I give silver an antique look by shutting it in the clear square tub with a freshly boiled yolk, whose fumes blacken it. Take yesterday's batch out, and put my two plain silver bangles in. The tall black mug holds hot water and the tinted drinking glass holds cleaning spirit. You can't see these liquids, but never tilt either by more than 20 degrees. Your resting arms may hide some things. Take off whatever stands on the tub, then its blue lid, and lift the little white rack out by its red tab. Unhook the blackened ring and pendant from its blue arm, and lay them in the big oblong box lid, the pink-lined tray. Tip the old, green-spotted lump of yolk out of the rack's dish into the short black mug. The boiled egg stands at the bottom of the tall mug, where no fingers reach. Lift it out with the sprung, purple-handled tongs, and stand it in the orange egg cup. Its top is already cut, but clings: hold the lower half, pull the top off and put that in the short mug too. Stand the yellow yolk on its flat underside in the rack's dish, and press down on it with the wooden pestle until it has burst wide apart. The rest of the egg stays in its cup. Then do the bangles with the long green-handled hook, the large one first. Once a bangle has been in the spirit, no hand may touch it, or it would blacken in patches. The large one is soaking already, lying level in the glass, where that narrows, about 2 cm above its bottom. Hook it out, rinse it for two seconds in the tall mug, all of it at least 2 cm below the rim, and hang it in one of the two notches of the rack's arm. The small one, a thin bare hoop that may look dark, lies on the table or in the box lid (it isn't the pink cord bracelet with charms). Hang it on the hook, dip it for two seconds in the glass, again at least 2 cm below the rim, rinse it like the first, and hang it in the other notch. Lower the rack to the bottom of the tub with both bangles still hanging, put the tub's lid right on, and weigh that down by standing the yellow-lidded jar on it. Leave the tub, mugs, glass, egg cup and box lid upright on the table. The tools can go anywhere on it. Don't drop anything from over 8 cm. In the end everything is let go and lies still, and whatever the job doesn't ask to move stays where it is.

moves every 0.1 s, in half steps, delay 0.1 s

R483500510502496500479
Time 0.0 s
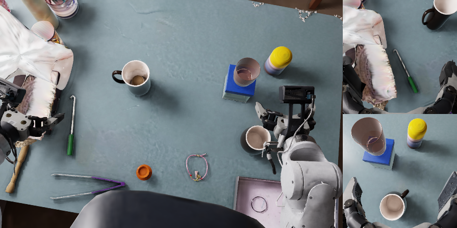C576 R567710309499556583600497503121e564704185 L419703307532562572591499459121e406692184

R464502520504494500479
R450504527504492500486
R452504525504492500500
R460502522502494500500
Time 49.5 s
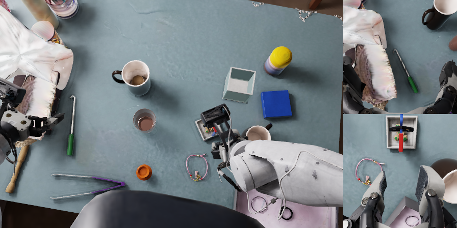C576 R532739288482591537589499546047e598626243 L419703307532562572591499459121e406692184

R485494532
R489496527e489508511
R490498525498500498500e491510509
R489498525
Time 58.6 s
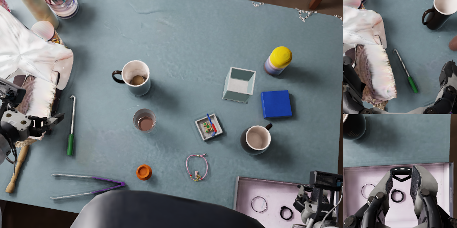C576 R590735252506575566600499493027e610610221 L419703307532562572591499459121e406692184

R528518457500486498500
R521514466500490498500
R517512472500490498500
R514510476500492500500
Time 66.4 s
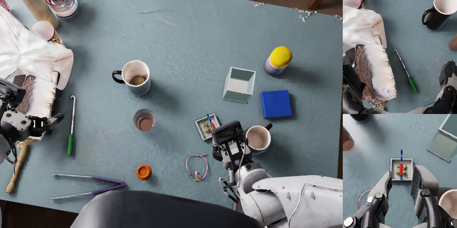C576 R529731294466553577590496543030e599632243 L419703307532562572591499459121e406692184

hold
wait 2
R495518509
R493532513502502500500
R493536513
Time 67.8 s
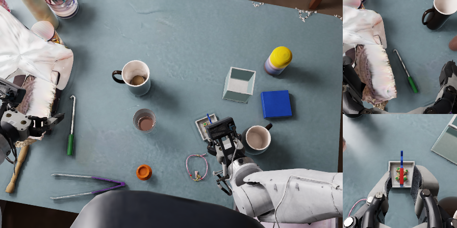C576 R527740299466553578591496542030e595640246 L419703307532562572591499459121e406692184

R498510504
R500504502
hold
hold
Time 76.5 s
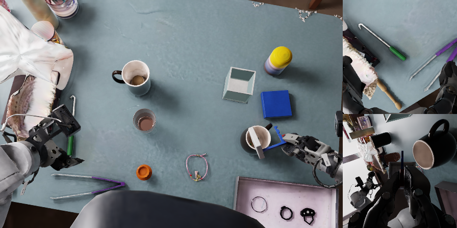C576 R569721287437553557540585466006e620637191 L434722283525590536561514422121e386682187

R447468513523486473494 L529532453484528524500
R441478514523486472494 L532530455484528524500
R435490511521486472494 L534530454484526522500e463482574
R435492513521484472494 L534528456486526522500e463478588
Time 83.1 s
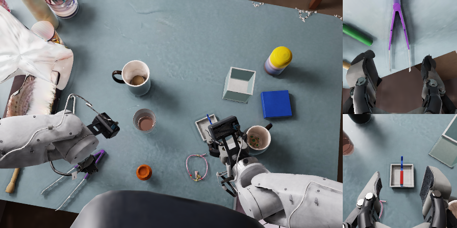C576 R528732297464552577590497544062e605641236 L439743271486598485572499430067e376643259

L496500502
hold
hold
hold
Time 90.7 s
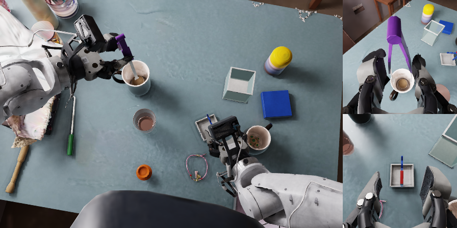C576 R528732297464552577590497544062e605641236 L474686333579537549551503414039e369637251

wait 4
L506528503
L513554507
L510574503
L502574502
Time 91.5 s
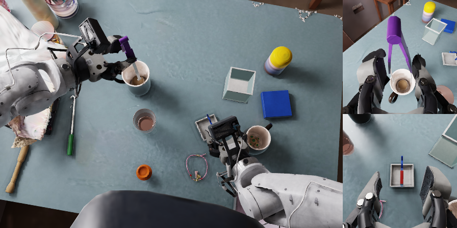C576 R528732297464552577590497544063e605641236 L475692334579537549551503414039e371639253

L498548500
L498542498
L500540500
L500548498
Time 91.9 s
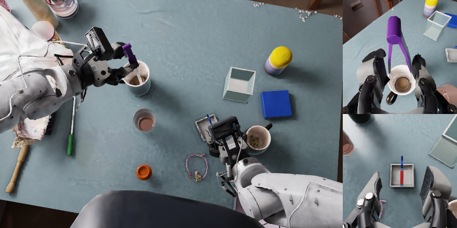C576 R528732297464552577590497544063e605641236 L475702334579537549551503414039e373643255

L500532500e506522499
L500524500e504522498
L500520500
L500520500
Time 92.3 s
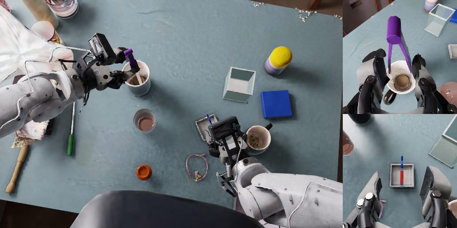C576 R528732297464552577590497544063e605641236 L475709334579537549551503414039e375647256

L500516500
L500516498
L500514498
L500514500
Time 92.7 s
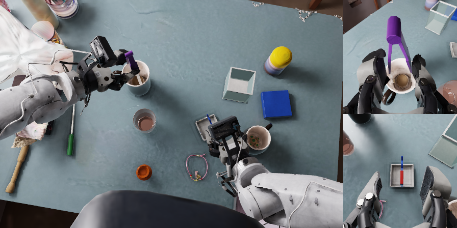C576 R528732297464552577590497544063e605641236 L475712334579537549551503414039e376648257

L500512500
L502512498
L502506498
hold
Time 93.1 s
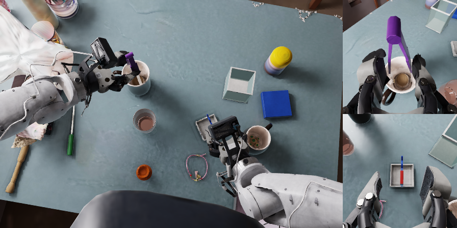C576 R528732297464552577590497544063e605641236 L475714334579537549551502414039e376649257

hold
hold
L500500500502500500490
hold
L500502500500500500491
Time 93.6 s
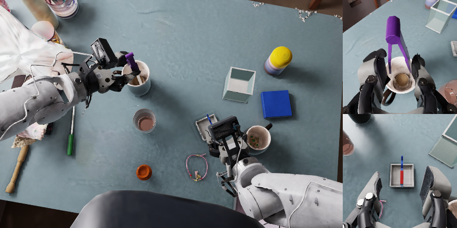C576 R528732297464552577590497544063e605641236 L475714334579537549551503414035e377649257

L500502500500500500492
L500502500500500500493
L500502498500500500493
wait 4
L500498500
L500494500
L500478500
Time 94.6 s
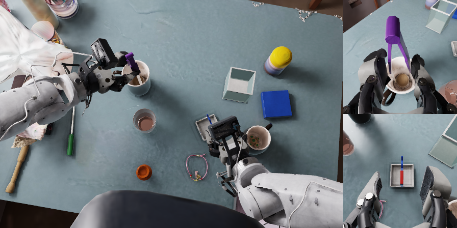C576 R528732297464552577590497544063e605641236 L475714334579537549551503414035e376649257

L498464502
L500440504
L502426504
L504412504
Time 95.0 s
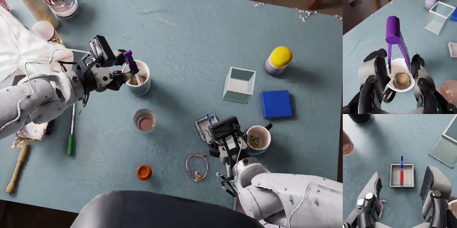C576 R528732297464552577590497544063e605641236 L475708333579538549552503414035e374646255

L503406506
L502404502502502498490
L504406496502504498490e479480476
L502416480502510498490e479484472
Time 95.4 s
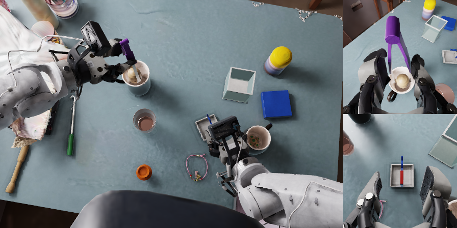C576 R528732297464552577590497544063e605641236 L475689333579538547550502414035e369639251

L501426466502514498490
L497450448502518500490
L498460438502520498490
L497476452502514498490
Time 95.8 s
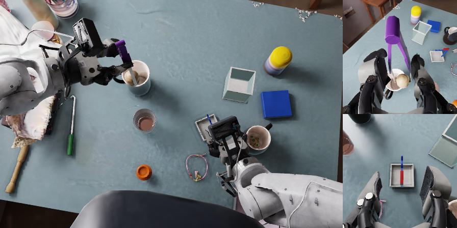C576 R528732297464552577590497544063e605641236 L474680322585537537539502408035e365636245

L495484452502514500490
L494488436502518500490
L494490438502518500490
L494496436500518498490
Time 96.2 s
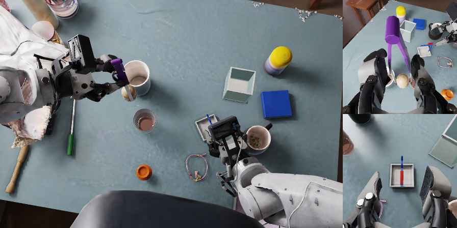C576 R528732297464552577590497544063e605641236 L473678311589537528529503404035e362633239

L493500430500518498490
L493502434500516500490
L493506434500518500490
L493510430500520500490
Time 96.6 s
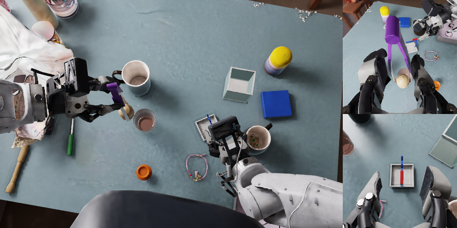C576 R528732297464552577590497544063e605641236 L472678299591537518518503402035e360632235

L492512439498518500490
L492520441498518498490
L492528439500520498490
L492530444498518500490
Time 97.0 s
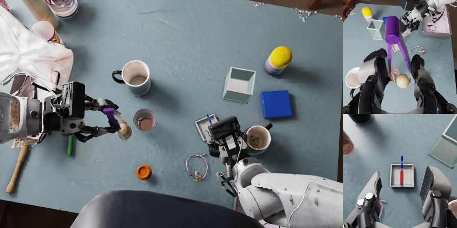C576 R528732297464552577590497544063e605641236 L470683284593537503502504400035e359631231

L495536450498518500490
L495544450500520500490
L494544458498516500490
L495538466498514500490
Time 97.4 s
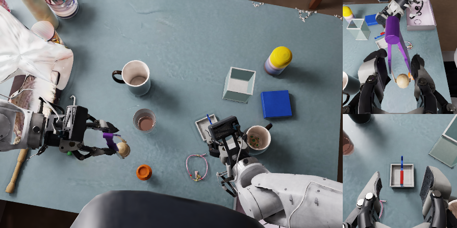C576 R528732297464552577590497544063e605641236 L468690275593537492490504401035e360632232

L495536472498512500490
L498532478498510498490
L498526482500508498490
L499514490
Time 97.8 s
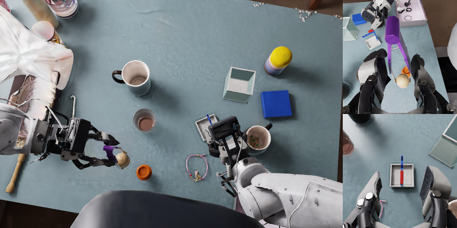C576 R528732297464552577590497544063e605641236 L467697268592537483481503402035e361634235

L499510494500504500490
L499510494
L499512492498504500490e502514500
L499510494e502514500
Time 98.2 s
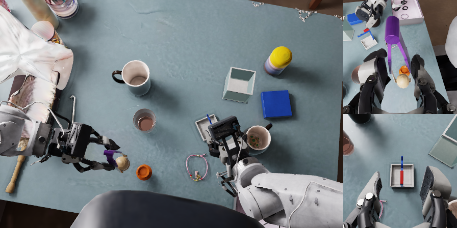C576 R528732297464552577590497544063e605641236 L467700266591537481478503402035e361636235

L500510496500502500490
L500508496500504500490
L500506498
L500506496
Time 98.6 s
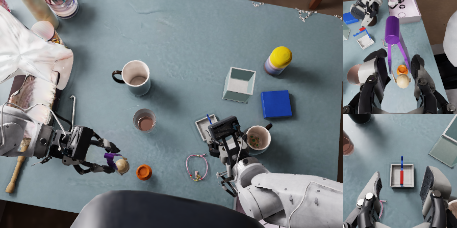C576 R528732297464552577590497544063e605641236 L467702265590537479476503403035e361637236

L500504498
hold
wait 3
L522498498
L546500495
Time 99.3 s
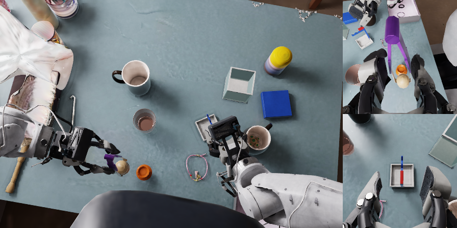C576 R528732297464552577590497544063e605641236 L467703265590537479477502403035e362638236

L557500490
L549500491
L541500492
L533500493
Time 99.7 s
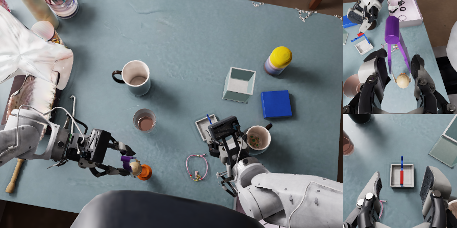C576 R528732297464552577590497544063e605641236 L477703264591537479477503403035e364642240

L521508494
L512514497
L504516498
L502512500
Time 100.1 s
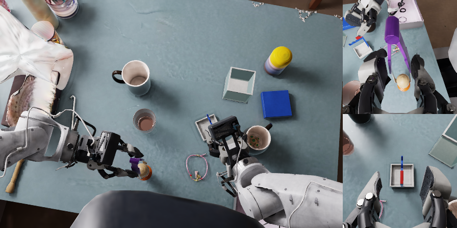C576 R528732297464552577590497544063e605641236 L480705263591537479476503403035e365644242

L502512500
L502512500
L500512498
L500512500
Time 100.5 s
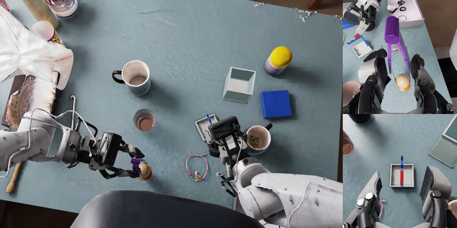C576 R528732297464552577590497544063e605641236 L481707263591537479476503403035e366645243

L500508500
hold
hold
hold
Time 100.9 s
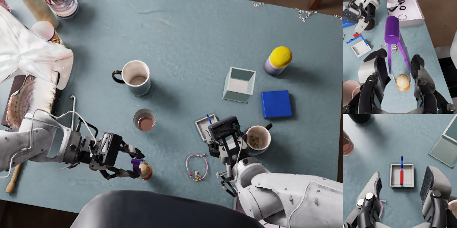C576 R528732297464552577590497544063e605641236 L481709263591537479476503403035e366646243

L500508500500502500509
L500514500
L492518501
L486514501
L478508504
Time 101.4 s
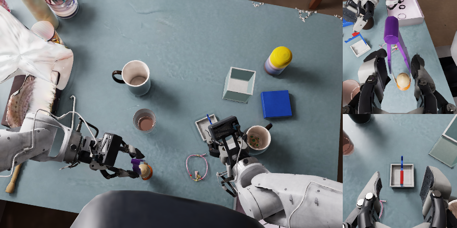C576 R528732297464552577590497544063e605641236 L480711263591536478475503403035e367646244

L475504507
L475504507
L484502504
L488502503
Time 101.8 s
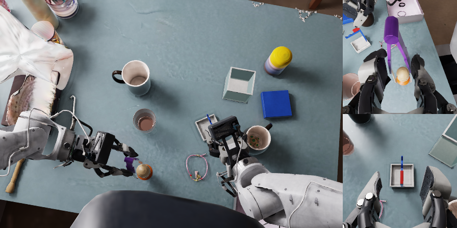C576 R528732297464552577590497544063e605641236 L476711264591536478476503403035e366646243

L488500503
L484502504
L486502503
L486502503
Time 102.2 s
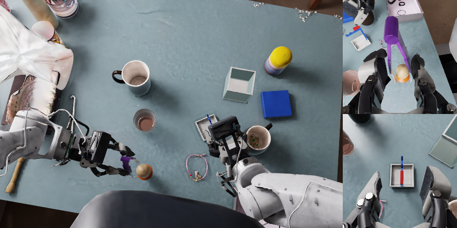C576 R528732297464552577590497544063e605641236 L474711265591536478476503403035e365645242

L486500503
L490500503
L496500502
hold
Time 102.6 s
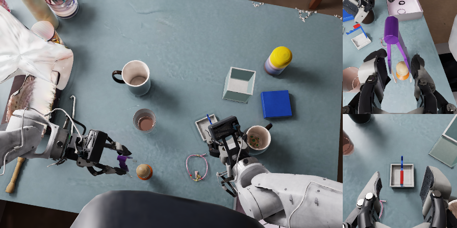C576 R528732297464552577590497544063e605641236 L472711265591536478476503403035e365644241

hold
L487504511493490511490
L476508519486480522490
L470504521485478526487
L470498521485478526490
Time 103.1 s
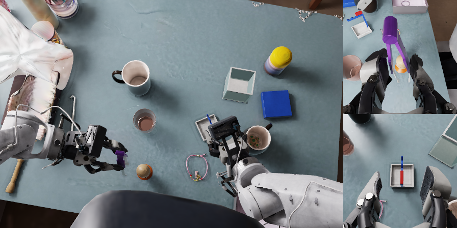C576 R528732297464552577590497544063e605641236 L469713269587546485487491401028e363641239

L470496525485478526492
L470496523485478526495
L472496525487478525495
L470496525485478526495
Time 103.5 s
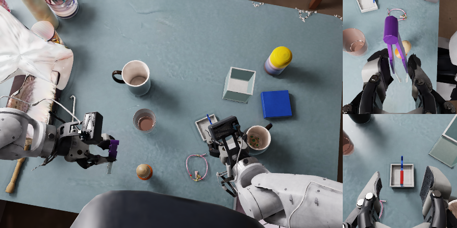C576 R528732297464552577590497544063e605641236 L463714274579561492507478403025e361636235

L472496525485478526505
L470496525485478526500
L478502520485478526500
L482510518487478525500
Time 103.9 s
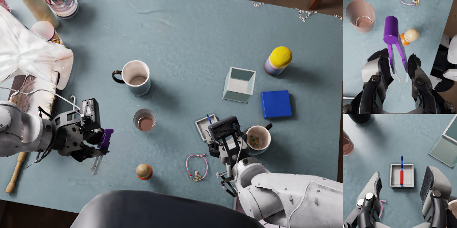C576 R528732297464552577590497544063e605641236 L457716280566575496529470409025e360634234

L489518509485480526500
L491522507485480526500
L497524506484478524500
L497528506484478524500
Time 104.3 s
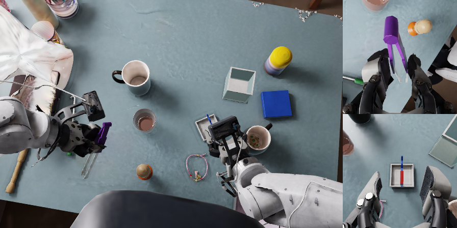C576 R528732297464552577590497544063e605641236 L455722282552585497549467419025e362636238

L498530504483480526500
L496532504483478526500
L498532504483478526500
L496534502483478526500
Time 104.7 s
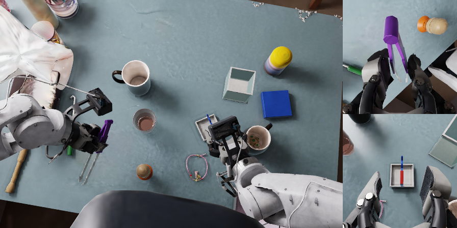C576 R528732297464552577590497544063e605641236 L453729284535593492568469433025e366640245

L498536502483478526500e530536537
L498536500483478526500e532538535
L500538500482478524500
L498538500482478524500
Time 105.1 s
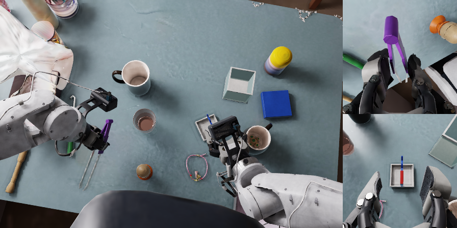C576 R528732297464552577590497544063e605641236 L452737285519597485583476449025e373647253

L498540500483476526500
L498538500483478526500
L498536502483478526500
L498538502483476526500
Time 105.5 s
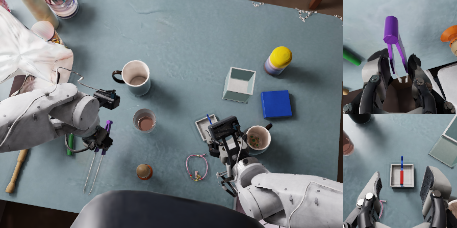C576 R528732297464552577590497544063e605641236 L451746285504597475593487466025e381652260

L498538502484480524500
L498536502488484519500
L498530502489486515500
L498520500493492509500
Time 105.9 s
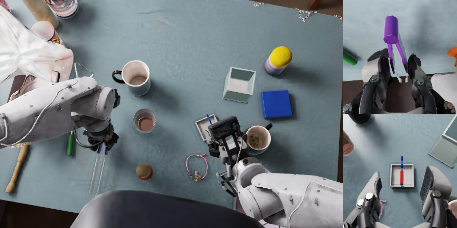C576 R528732297464552577590497544063e605641236 L450754286494594466598498479025e390656265

L498518498496496504500
L500516496e511494511
L500516496e511490511
L496510502
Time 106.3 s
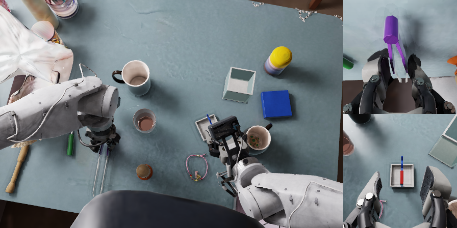C576 R528732297464552577590497544063e605641236 L450758285493593464598500481025e393657267

L498510502
L502510500
L502512498498500500500
L502508498
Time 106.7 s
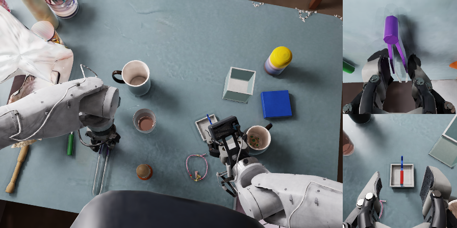C576 R528732297464552577590497544063e605641236 L450759286493593465598500481025e393657268

L500504498
hold
L500500496
L500500496
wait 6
L500500500500500500540
